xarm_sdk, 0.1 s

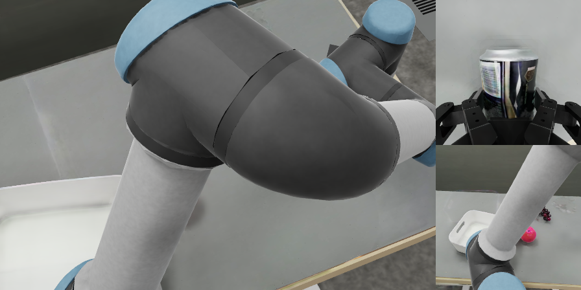R 215 -558 29, 1 -1 -100, 58 -81 1, 63. Camera -100 13 960, 40 -31 -86, -61 -79 0
arm.set_servo_cartesian([215.0, -558.3, 29.1, 179.4, -0.1, 35.7])
arm.set_gripper_position(627)

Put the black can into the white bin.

arm.set_servo_cartesian([216.2, -555.5, 27.2, 179.9, 0.1, 35.8])
arm.set_gripper_position(225)
